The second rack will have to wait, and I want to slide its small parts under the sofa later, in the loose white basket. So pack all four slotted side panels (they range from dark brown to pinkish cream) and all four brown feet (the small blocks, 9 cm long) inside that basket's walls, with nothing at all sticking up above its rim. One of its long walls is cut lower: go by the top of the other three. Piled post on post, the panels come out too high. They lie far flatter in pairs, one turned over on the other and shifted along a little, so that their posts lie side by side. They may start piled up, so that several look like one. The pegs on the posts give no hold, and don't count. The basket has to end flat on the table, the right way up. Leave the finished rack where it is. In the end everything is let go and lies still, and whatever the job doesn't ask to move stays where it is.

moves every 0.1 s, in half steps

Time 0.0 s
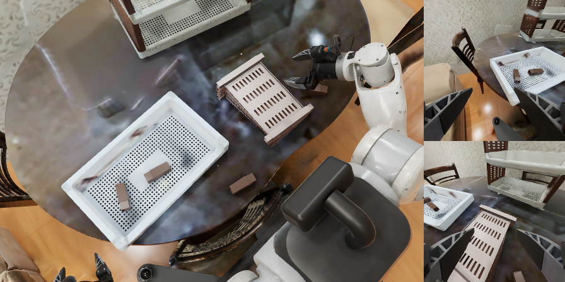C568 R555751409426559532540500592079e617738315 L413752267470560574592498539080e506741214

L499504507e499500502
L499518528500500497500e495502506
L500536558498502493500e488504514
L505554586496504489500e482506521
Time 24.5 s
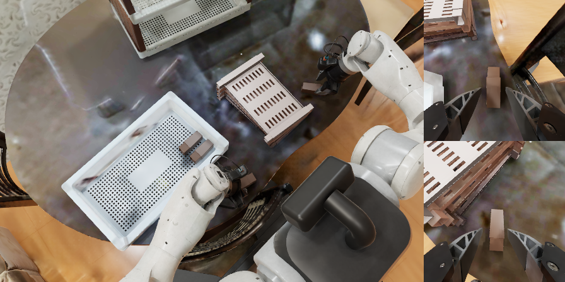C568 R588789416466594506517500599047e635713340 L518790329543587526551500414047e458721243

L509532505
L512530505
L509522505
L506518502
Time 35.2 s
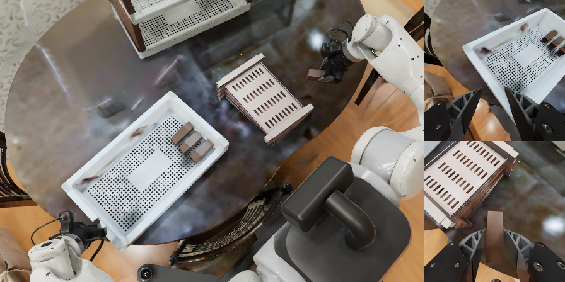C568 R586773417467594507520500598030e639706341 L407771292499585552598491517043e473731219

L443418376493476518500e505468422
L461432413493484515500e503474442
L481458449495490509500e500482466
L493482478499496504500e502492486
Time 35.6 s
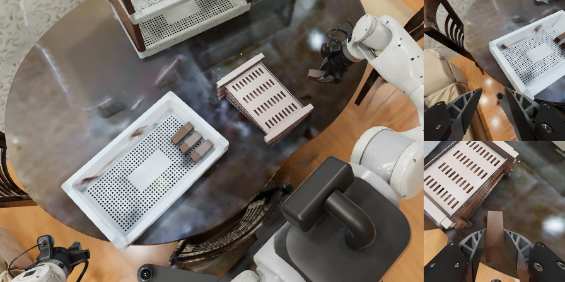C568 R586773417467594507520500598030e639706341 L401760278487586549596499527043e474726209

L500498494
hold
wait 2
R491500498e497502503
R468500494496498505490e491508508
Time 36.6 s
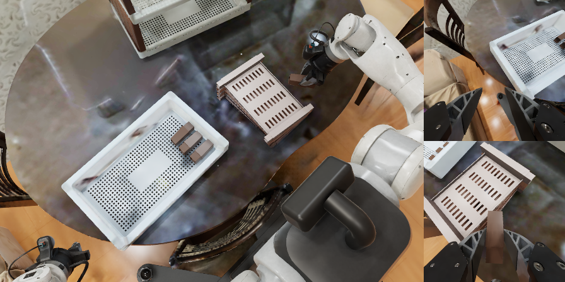C568 R567772411459591496513510599030e633710346 L401760277486586549596500528043e474726208

R360452478493482518490e449516546
R360440478493482518490e445510551
R367432477494482516490e444504552
R378426476497482513490e447496549
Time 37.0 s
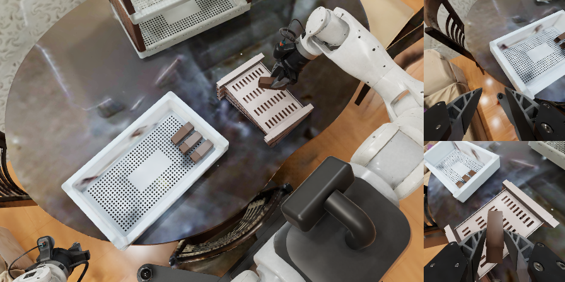C568 R541762404452586484499518598030e623711355 L401760277486586549596500528043e474726208

R392426475498482511490e449490546
R409430479499484510490e453486541
R429440484500486506490e461486535
R450452488502490504490e471486528
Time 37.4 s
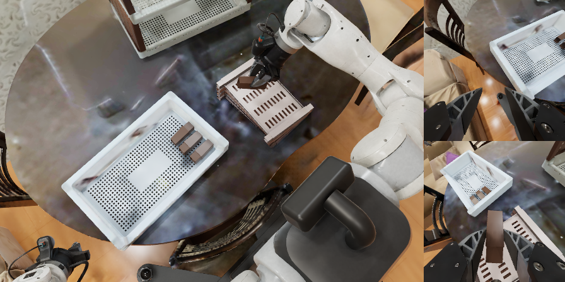C568 R526751399450583476488520597030e615709362 L401760277486586549596500528043e474726208

R469468496503494503490e481490515
R486484498e491496508
R496494502
hold
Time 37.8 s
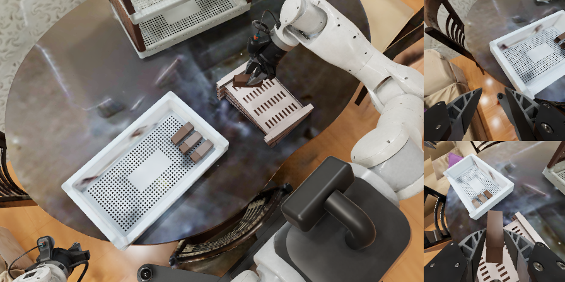C568 R523748398450583476486519597030e613709364 L401760277486586549596500528043e474726208

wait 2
R490508502e490506502
R467528501500494503490e469518505
R433552495502486504490e438534507
R396568486505480504490e407542509
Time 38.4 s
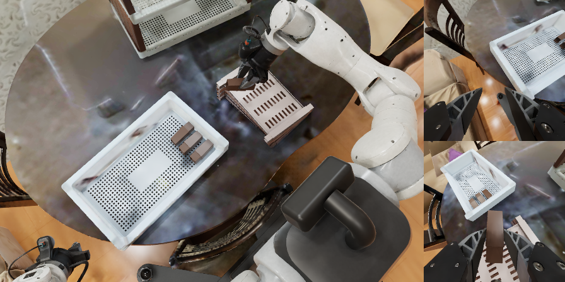C568 R515757398452584475480518596030e605712365 L401760277486586549596500528043e474726208

R359570470509470505490e377538510
R332564455514460505490e355528509
R319548443521454503490e342510505
R320526436530450502490e341490497
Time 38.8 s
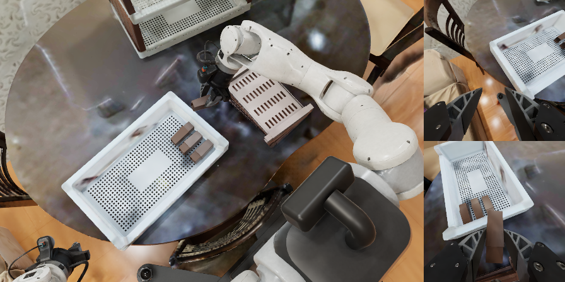C568 R486772390460588473453506588030e579716366 L401760277486586549596500528043e474726208

R331506438534450500490e351476492
R356492446533454499490e370466485
R391482461528464501490e400466484
R430480476520478501490e440476490
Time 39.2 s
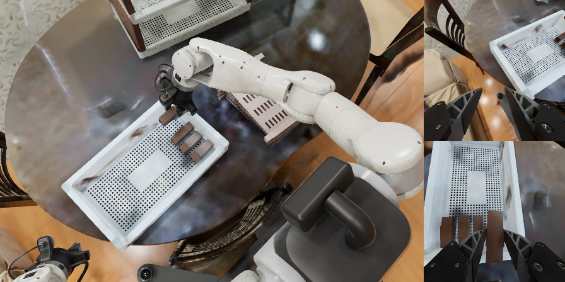C568 R463772381468593482430490571030e557712364 L401760277486586549596500528043e474726208

R469488489509490502490e473488495
R489496498
hold
hold
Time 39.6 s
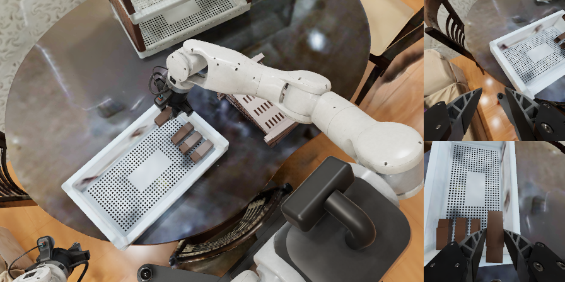C568 R461771381468593483429488569030e554710364 L401760277486586549596500528043e474726208

R496498499
R496498499
hold
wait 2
R500510500
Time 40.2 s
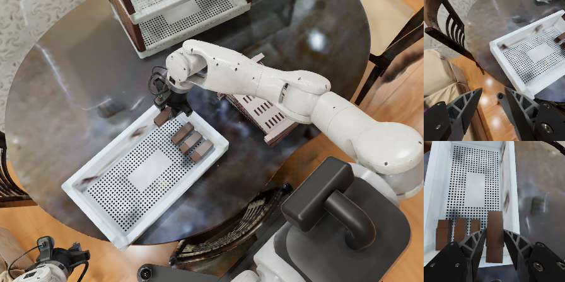C568 R460771381467593483429487569030e554711363 L401760277486586549596500528043e474726208

R502522501
R504530498
R504532495
R504532495
